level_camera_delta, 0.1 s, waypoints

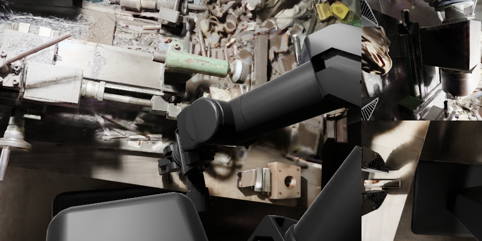R 126 832 27, -2 98 -17, -99 -5 -14, 31. L -439 618 80, 29 59 76, 94 -1 -34, 108. Camera 858, 18 97 19, 98 -18 0

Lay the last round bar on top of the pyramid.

R501507499499500500495
